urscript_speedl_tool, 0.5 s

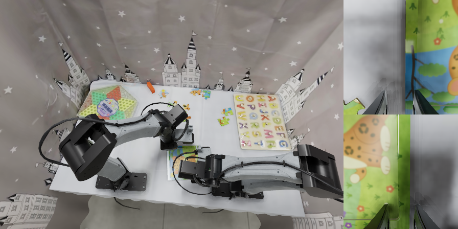R 119 809 161, -1 98 20, 100 1 3, 26. L 4 800 286, 22 98 3, 5 2 -100, 26. Camera 827, 0 88 47, 100 0 0

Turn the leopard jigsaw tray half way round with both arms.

speedl(in_tool([0.001, 0.000, -0.002, 0.00, 0.00, 0.00]), a=5) # right
rq_move(186) # right
speedl(in_tool([-0.001, 0.001, 0.001, 0.00, 0.00, 0.00]), a=5) # left
rq_move(188) # left
